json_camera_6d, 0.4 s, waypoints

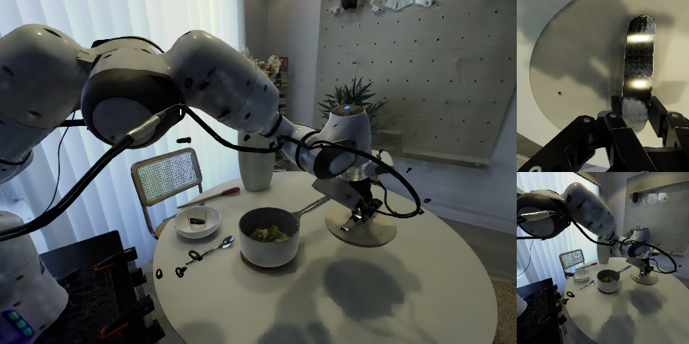R 301 127 736, 30 78 55, -53 -34 78, 26. Camera 603, -1 -92 -40
{"arm": {"position": [0.301, 0.127, 0.736], "rotation": [-0.790, 0.529, -0.311, -0.533, -0.339, 0.775], "gripper": 0.026}}

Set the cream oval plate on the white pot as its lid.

{"arm": {"position": [0.125, 0.105, 0.758], "rotation": [-0.803, 0.493, -0.334, -0.531, -0.339, 0.777], "gripper": 0.000}}
